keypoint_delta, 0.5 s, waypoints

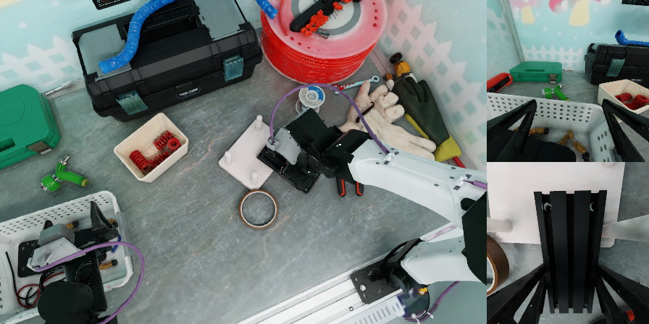R 120 729 235, -26 95 19, 57 -1 82, 60. L -342 631 98, -39 10 92, 92 -8 40, 93. Camera 753, 0 95 32, 100 0 0

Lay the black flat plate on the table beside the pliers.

R526410482521499532474501466 L500500500
